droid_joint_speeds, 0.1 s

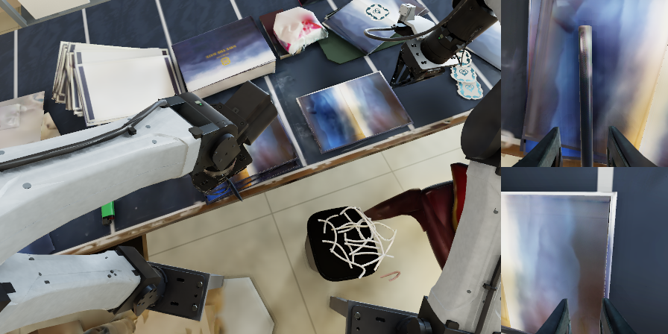R joints -3 148 138 -83 -18 -32, 486 -201 50, -3 31 -95, 48 -83 -28, 22. L joints -32 85 48 -49 -17 -74, 236 142 59, 22 22 -95, 68 -73 -1, 31. Camera 58 1 562, 34 15 -93, 17 -98 -9

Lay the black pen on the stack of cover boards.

[0.00, 0.00, 0.00, 0.00, 0.00, 0.00, 0.78, 0.01, 0.14, -0.21, 0.39, 0.00, 0.01, 0.68]
